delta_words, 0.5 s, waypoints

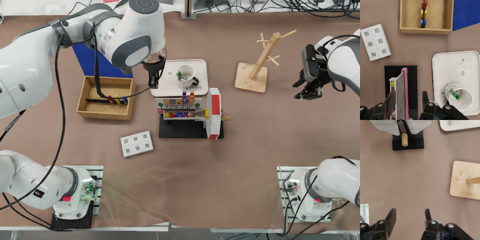R 437 741 370, -22 97 -5, 8 7 99, 45. L -101 725 409, -5 100 -2, 2 2 100, 42. Camera 1046, -1 95 32, 100 1 0

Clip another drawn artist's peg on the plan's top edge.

R right 0 close 1 L left 163 down 132 away 31 tipaway 1 cw 2 tipright 3 open 1
